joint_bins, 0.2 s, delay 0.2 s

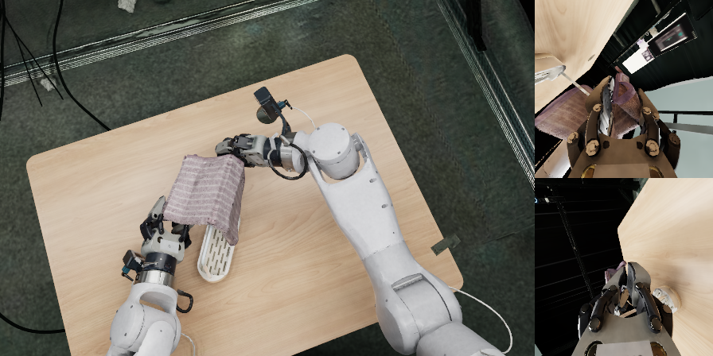R joints -52 -93 90 -52 -24 14 59, 630 -9 118, 50 78 -38, -20 -32 -93, 3. L joints 77 -61 -50 -93 -83 -4 10, 547 114 130, 88 -42 -21, 45 63 64, 44. Camera 187 53 1156, 32 -12 -94, -35 -94 0

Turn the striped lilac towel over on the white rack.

128 128 128 128 128 128 128 7 129 126 131 130 143 123 129 0
